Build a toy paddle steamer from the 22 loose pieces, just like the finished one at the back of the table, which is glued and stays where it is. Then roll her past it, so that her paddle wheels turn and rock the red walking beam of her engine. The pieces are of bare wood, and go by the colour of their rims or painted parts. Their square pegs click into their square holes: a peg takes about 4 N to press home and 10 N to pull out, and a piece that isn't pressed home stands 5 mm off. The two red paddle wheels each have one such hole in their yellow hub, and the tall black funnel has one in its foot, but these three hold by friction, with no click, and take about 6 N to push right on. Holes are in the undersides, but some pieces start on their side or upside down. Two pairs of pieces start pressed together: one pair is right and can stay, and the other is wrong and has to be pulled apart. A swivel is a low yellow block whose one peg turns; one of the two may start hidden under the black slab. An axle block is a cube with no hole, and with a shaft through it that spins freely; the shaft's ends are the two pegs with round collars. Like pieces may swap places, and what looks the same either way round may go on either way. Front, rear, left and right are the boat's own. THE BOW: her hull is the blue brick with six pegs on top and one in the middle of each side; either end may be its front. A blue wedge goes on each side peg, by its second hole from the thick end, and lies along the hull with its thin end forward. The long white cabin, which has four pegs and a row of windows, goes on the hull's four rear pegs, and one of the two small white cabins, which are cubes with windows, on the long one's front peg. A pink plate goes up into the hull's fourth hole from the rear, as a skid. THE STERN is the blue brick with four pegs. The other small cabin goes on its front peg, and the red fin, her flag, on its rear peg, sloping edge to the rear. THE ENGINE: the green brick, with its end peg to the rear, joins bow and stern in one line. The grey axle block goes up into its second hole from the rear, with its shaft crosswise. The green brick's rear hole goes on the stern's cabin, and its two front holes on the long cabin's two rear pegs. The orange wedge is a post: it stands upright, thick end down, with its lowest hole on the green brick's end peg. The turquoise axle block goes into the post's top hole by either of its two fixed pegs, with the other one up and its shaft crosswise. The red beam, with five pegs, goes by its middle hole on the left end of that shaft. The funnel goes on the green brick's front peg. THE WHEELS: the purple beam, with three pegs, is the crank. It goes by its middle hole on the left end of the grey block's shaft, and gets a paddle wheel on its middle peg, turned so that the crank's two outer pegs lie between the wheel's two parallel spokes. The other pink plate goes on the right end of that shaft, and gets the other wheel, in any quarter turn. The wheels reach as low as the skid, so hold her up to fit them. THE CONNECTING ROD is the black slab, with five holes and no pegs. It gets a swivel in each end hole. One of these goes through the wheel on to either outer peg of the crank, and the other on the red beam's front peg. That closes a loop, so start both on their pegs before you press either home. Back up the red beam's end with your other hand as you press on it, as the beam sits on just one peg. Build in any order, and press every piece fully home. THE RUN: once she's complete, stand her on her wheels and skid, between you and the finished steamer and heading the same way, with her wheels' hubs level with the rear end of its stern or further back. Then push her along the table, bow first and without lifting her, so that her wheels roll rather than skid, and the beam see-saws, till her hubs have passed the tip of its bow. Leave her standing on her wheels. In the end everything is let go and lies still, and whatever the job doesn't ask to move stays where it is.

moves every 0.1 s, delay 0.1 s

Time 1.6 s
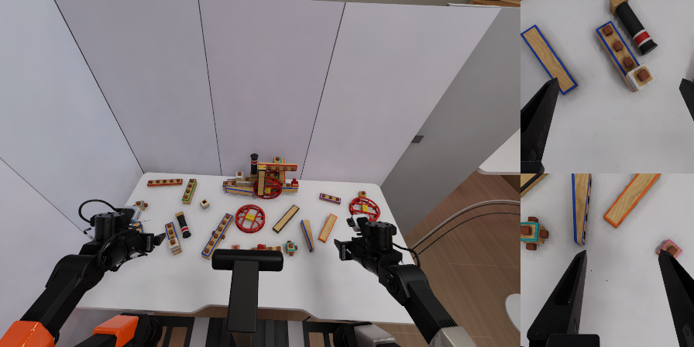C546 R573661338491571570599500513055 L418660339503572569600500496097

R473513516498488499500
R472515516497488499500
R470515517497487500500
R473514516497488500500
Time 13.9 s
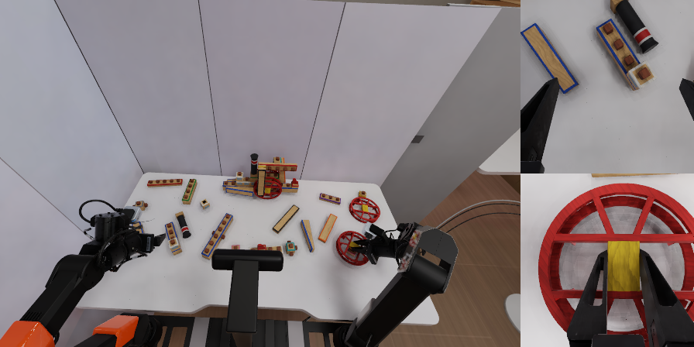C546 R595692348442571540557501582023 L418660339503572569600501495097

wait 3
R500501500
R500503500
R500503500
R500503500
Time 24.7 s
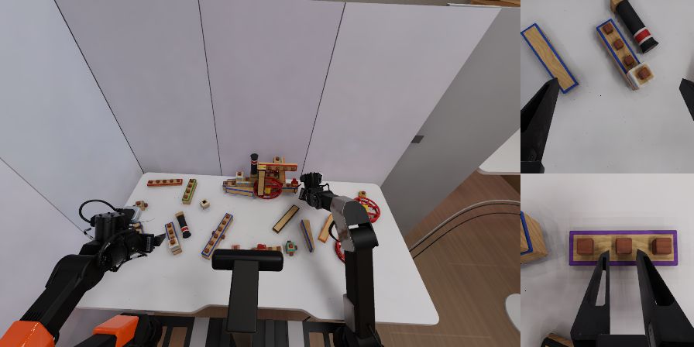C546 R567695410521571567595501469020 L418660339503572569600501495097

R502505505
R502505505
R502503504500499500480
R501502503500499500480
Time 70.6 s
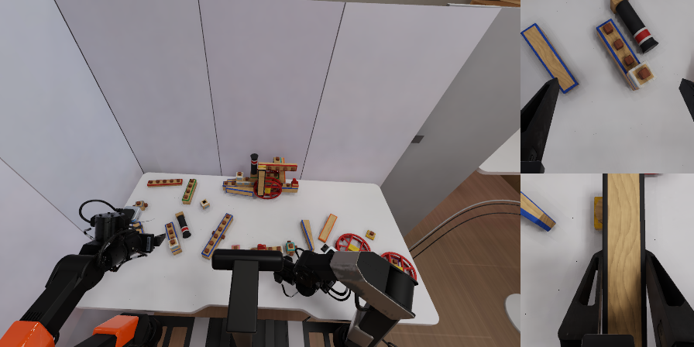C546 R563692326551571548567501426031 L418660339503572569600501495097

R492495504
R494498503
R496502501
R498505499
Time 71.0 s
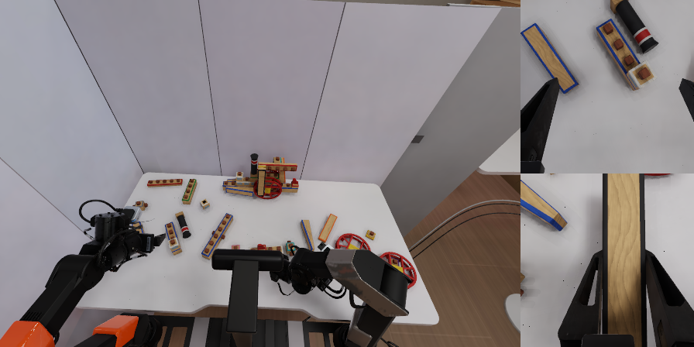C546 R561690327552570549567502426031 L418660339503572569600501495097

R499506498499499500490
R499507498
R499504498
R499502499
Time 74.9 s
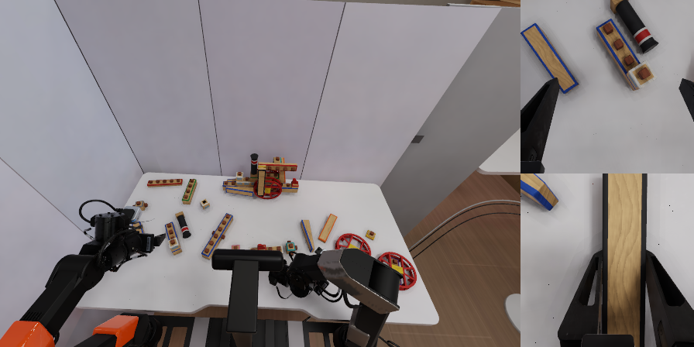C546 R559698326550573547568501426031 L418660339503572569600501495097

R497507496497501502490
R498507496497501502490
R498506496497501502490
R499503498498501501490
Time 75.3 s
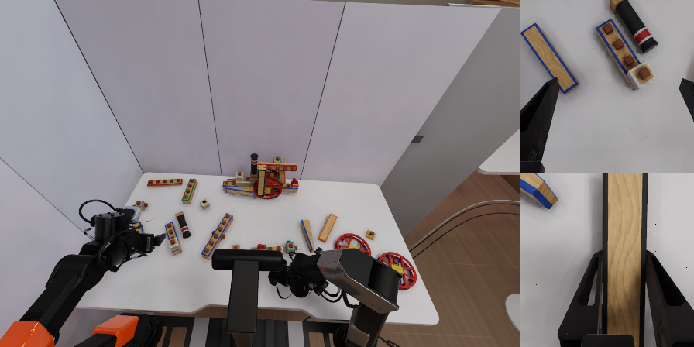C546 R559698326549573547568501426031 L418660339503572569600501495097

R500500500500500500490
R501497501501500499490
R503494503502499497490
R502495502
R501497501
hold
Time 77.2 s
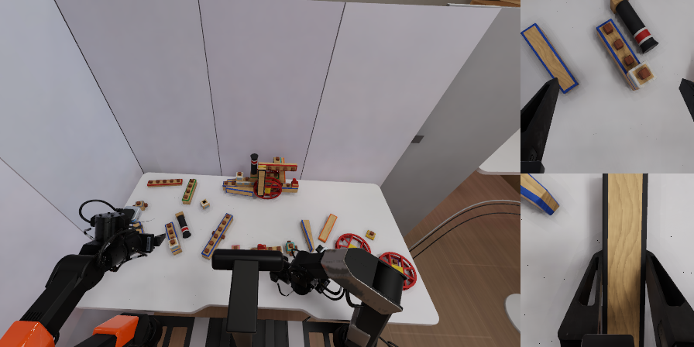C546 R560697326549574546568500427031 L418660339503572569600501495097

R500498500498500503490
R500498500498500503490
R500498500498500503490
R500499501499500503490
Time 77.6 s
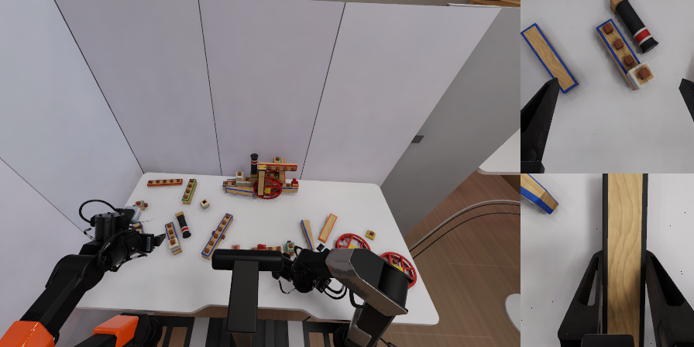C546 R560696326547577543568499427031 L418660339503572569600501495097

R499499501499500503490
R499499500498500504490
R500498500498500503490
R499501500498501503490
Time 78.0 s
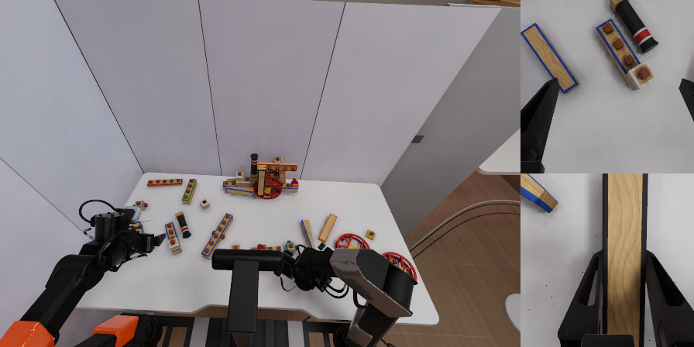C546 R560696326545579542568500427031 L418660339503572569600501495097

R498505498498501503490
R498507497498500502490
R499508497497500501490
R499508496497500501490
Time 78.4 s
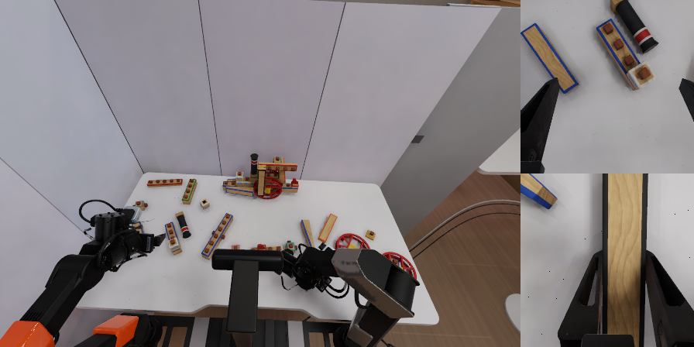C546 R560697326543581540568501426031 L418660339503572569600501495097

R498509496496500502490
R497511495496500503490
R497513494495501503490
R497511494495501502490
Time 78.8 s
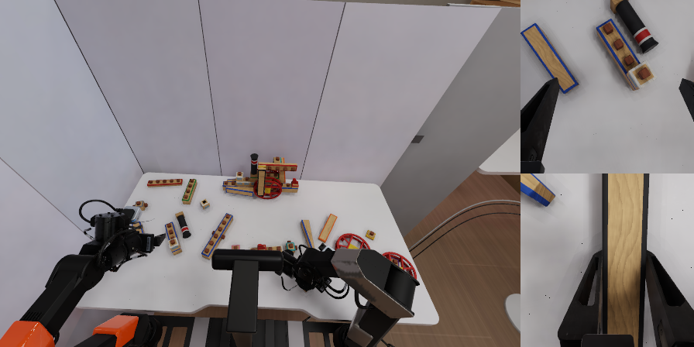C546 R559698326541582540568501427031 L418660339503572569600501495097

R498509495495501502490
R498508495496500501490
R498507495496501502490
R498507495496500501490
R498507495496500501490
R500504497497500500490
R501501500499500499490
R502497502501500498490
R503494504503499498490
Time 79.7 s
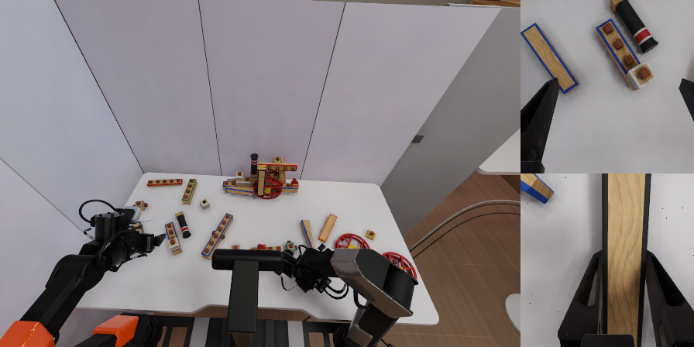C546 R560699326542582539568500427031 L418660339503572569600501495097

R502496503
hold
hold
hold
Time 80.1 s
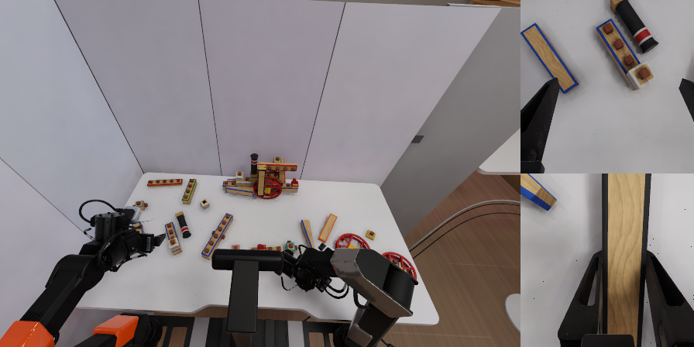C546 R560698326543580541568501427031 L418660339503572569600501495097

R500499501499500501490
hold
R500499500498500502490
R500499500497500502490
R500498501498501503490
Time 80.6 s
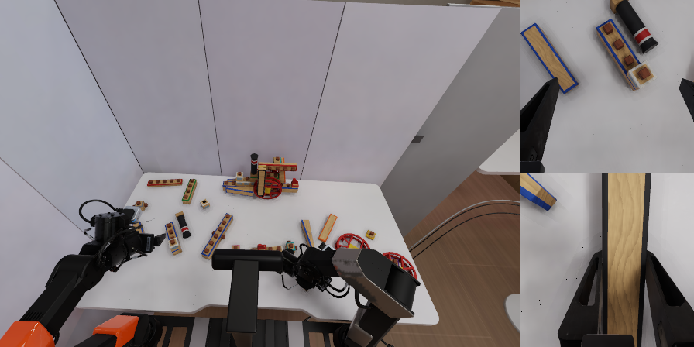C546 R560698326542581540568500427031 L418660339503572569600501495097

R500498500498500503490
hold
R500498500498500502490
R500499500498500502490
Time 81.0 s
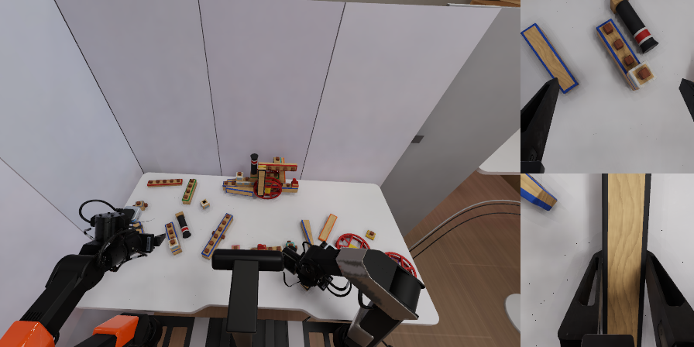C546 R560697326540583538568501427031 L418660339503572569600501495097

R500498501498501503490
R500498500498500503490
R500498501498500502490
R500498500498500502490
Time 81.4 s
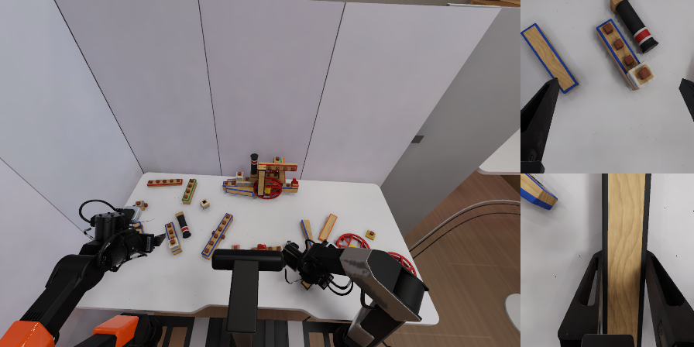C546 R560696327537586536568501427031 L418660339503572569600501495097

R501499500498500502490
R501498500498500502490
R500498500498501503490
R499502499497501502490
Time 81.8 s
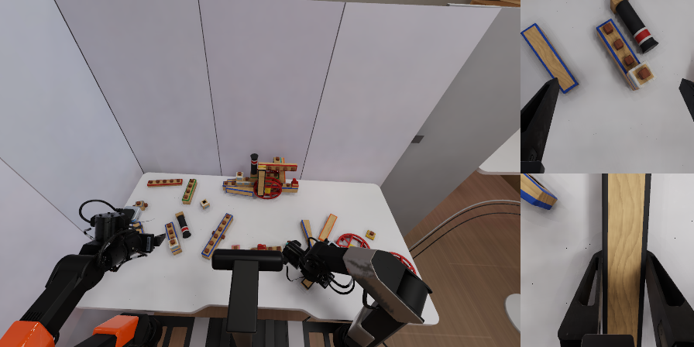C546 R560696327535587534568501427031 L418660339503572569600501495097

R499505497497500501490
R499507496497500501490
R499508495496500501490
R499509496496500501490
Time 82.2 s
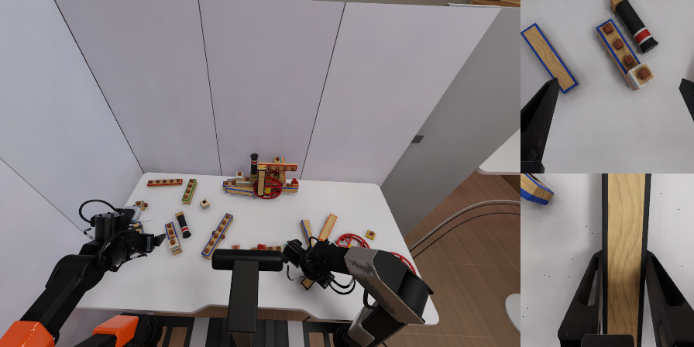C546 R560697326533589531568501426031 L418660339503572569600501495097

R499510495496500501490
R498512493495500502490
R498513492494500502490
R499511493494500501490
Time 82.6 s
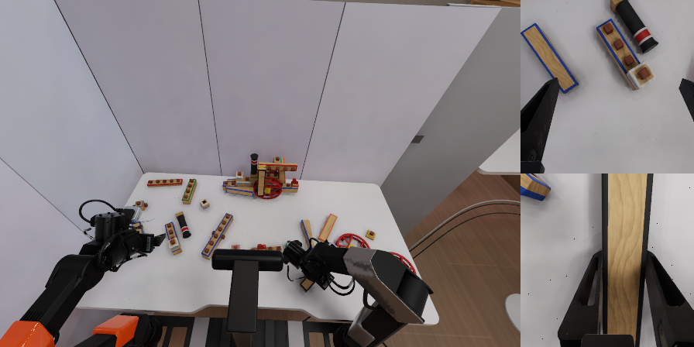C546 R559699325532590531568501427031 L418660339503572569600501495097

R499509493495500500490
R500508494495500500490
R500508494495500500490
R499508494495500500490
R500508494495500500490
R501504497497500499490
R502500500499500498490
R502497504502500498490
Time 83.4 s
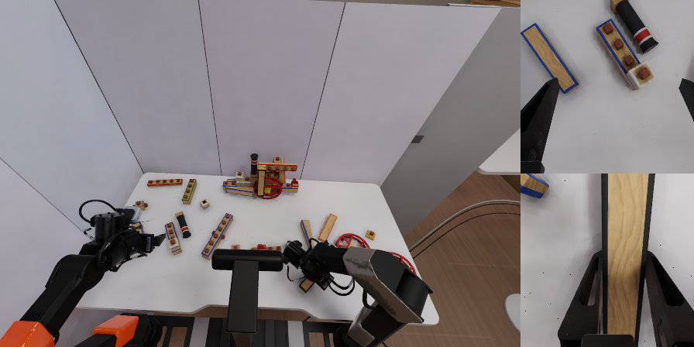C546 R559699325532590530568501427031 L418660339503572569600501495097

R503494507504500498490
R502496505
R500498502
hold
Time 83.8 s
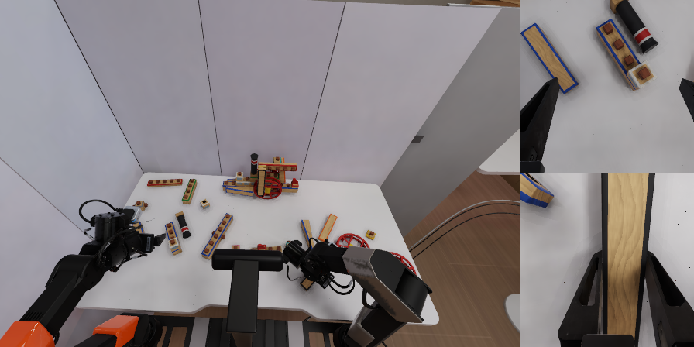C546 R560698326534588533568501427031 L418660339503572569600501495097

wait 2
R500499500498500501490
R500499500
R500499501498500502490
R500499500497500502490
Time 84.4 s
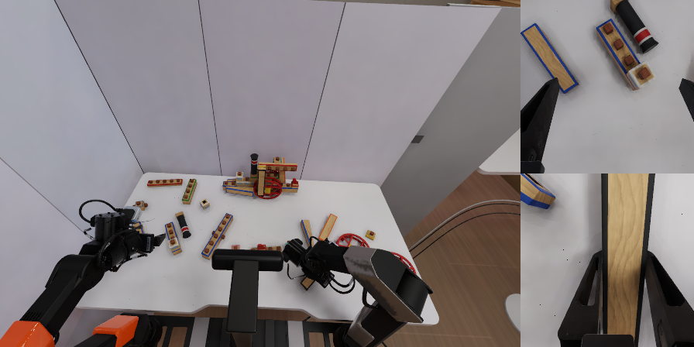C546 R560698327533589532568501427031 L418660339503572569600501495097

R500498500498501503490
R500498500498500502490
R500499500498500502490
R500499500498500502490
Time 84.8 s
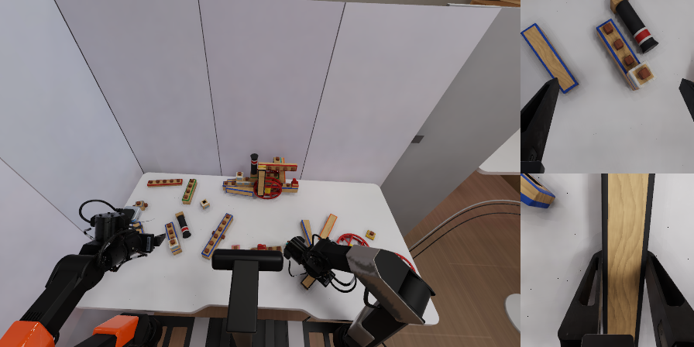C546 R560697327531590529568501427031 L418660339503572569600501495097

R500499500497500502490
R500498501497500503490
R500498501498500503490
hold
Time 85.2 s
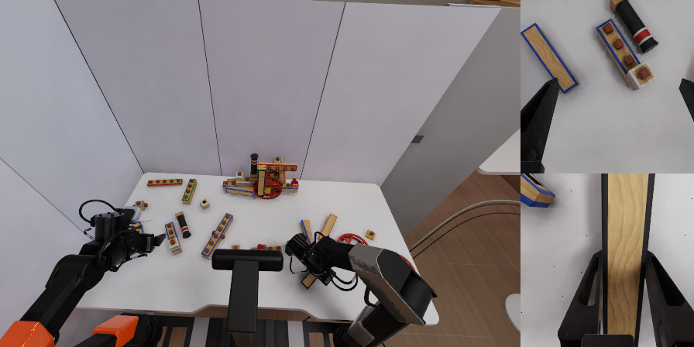C546 R560697327528592527568500427031 L418660339503572569600501495097

R500499500498500502490
R500499500497500502490
R500499500497500502490
R500499500498500502490
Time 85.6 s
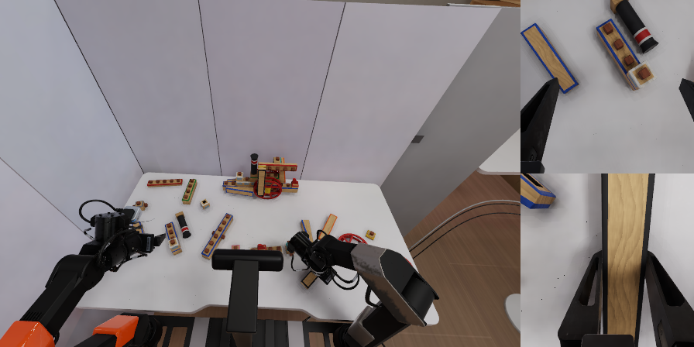C546 R560696327526593525568500427031 L418660339503572569600501495097

R500499500498500503490
R500502499497500502490
R499505497497500502490
R499508496497500501490
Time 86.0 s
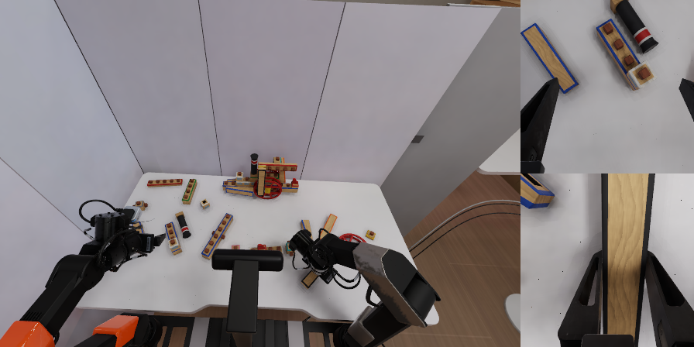C546 R560696327524594522568500426031 L418660339503572569600501495097

R499509495496500501490
R499509495496500501490
R499510495496500501490
R499513493495500501490
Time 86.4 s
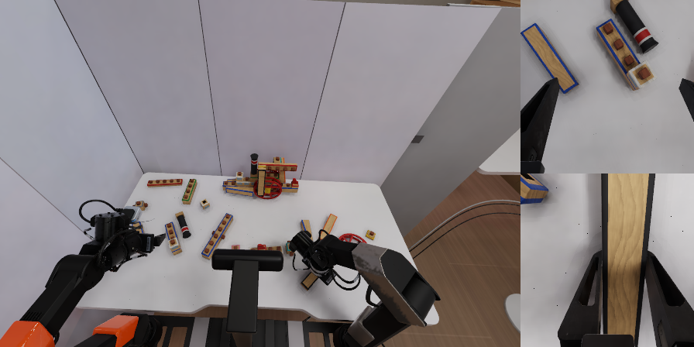C546 R560698326523595522568500426031 L418660339503572569600501495097

R499514492494500501490
R499514491494499501490
R500515490493500501490
R500515490493500500490
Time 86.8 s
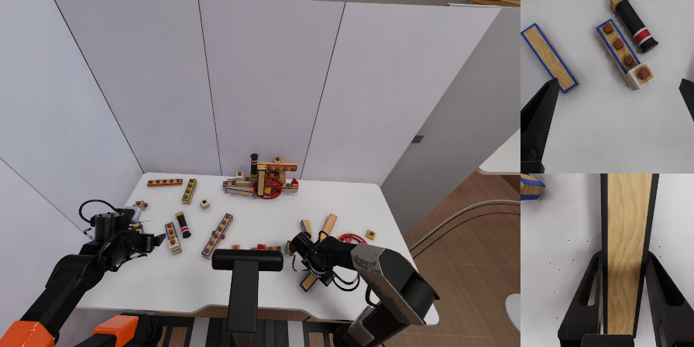C546 R560699326522595522568501427031 L418660339503572569600501495097

R500514490493500500490
R500514490492499500490
R500514490492499500490
R500514490493500500490
R500514490493500500490
R500511494495500499490
R501507499497500499490
R502504503499500498490
R502500506502500497490
R502501505
R501502503
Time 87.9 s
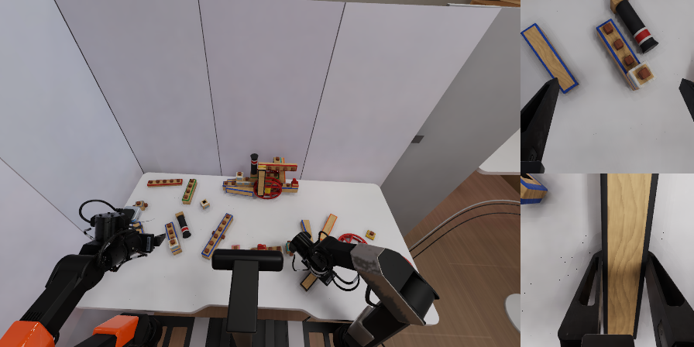C546 R560699327524594523568501427031 L418660339503572569600501495097

R500502502
R500501502
R500501502
R500502502
R500502501
R500501502
R500501502
R500501502
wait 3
R501489502
R501476503
R510462506498499501490
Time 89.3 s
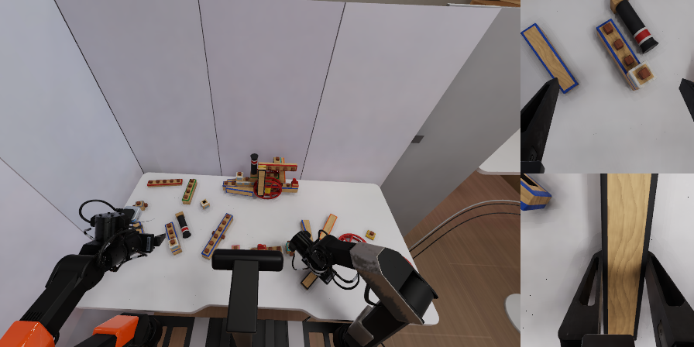C546 R561696327525594522568499427031 L418660339503572569600501495097

R519454510497499502490
R530453516496500503490
R537455519496499504490
R536465518497500504490
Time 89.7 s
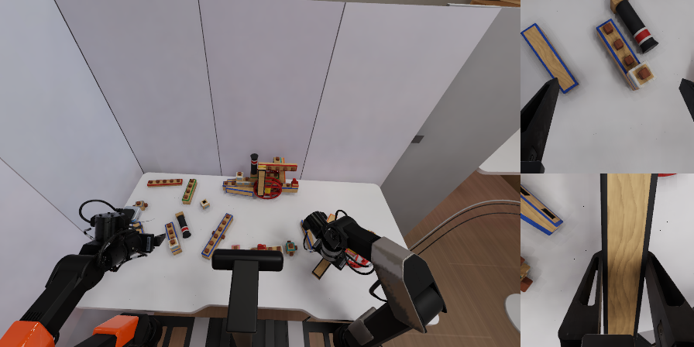C546 R571680334523596517572495430031 L418660339503572569600501495097

R532474515498501503490
R528479514497500503490
R519487509498500502490
R520490510498500502490
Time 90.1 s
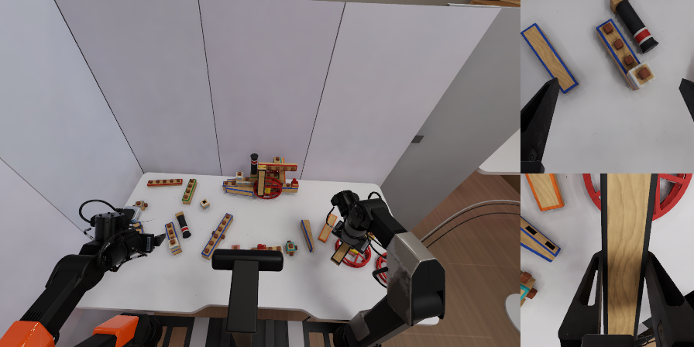C546 R583671340521597516572496430031 L418660339503572569600501495097

R524490512497498503490
R531488517498500503490
R521493511498500502490
R522497511498499502490
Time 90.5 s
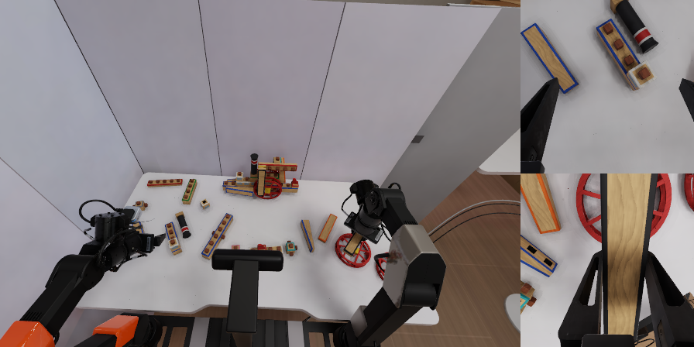C546 R593667345519597514573495432031 L418660339503572569600501495097

R525498513498497503490
R533498517498499503490
R522500512498500503490
R522505512499499503490
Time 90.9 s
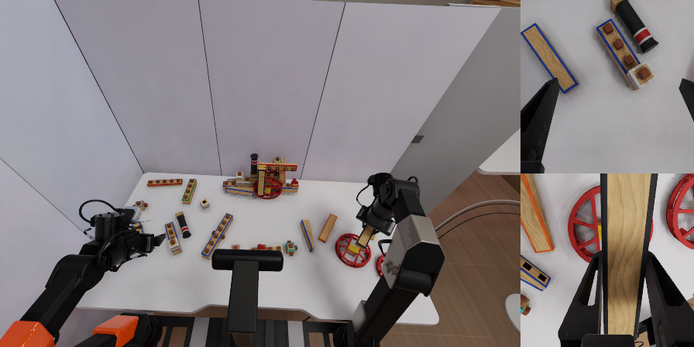C546 R602665349517598513576496435031 L418660339503572569600501495097

R524508514499497503490
R532508516500498503490
R521507513
R521511512500499502490
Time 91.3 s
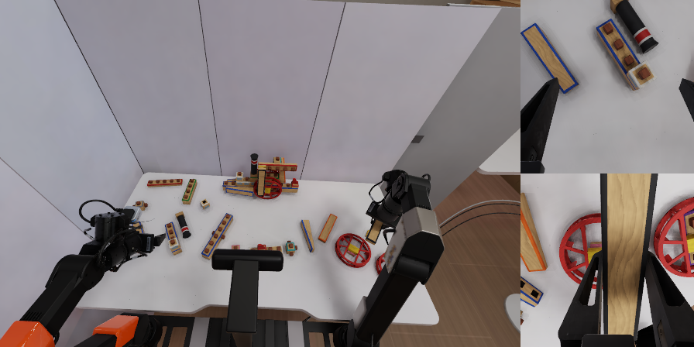C546 R614668355514598514578498438031 L418660339503572569600501495097

R523514514500497502490
R530517516501498502490
R521513512
R518517511500499501490
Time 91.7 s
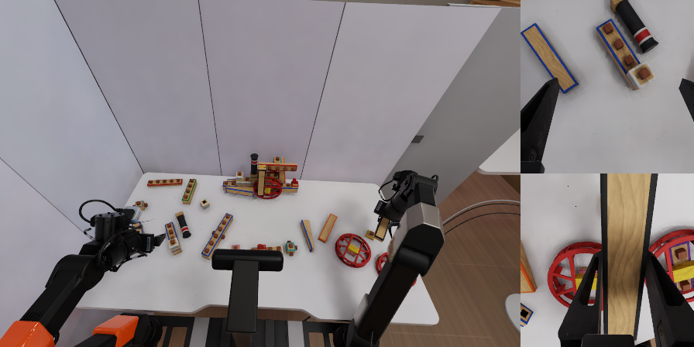C546 R623673360513598514580498440031 L418660339503572569600501495097

R519520512501497501490
R520521513502497502490
R513515506
R507514504
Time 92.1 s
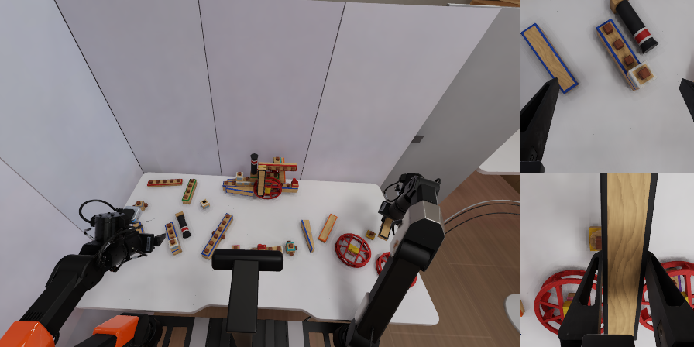C546 R630680365512598516582499443031 L418660339503572569600501495097

R506514504
R506514504501499501490
R505513502
R502509501
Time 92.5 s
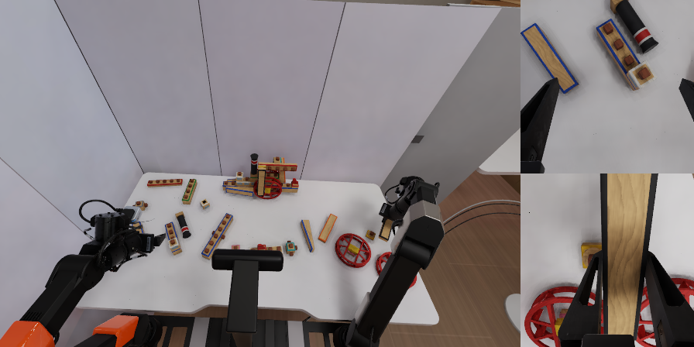C546 R633685366512598517583500444031 L418660339503572569600501495097

R500506501
R499506500
R498507500
R498507500
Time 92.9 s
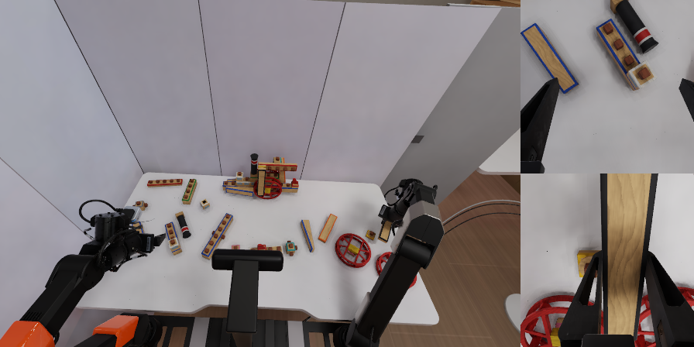C546 R634687367512598517583500444031 L418660339503572569600501495097

R498506500
R498504499
R498501499
R498499500
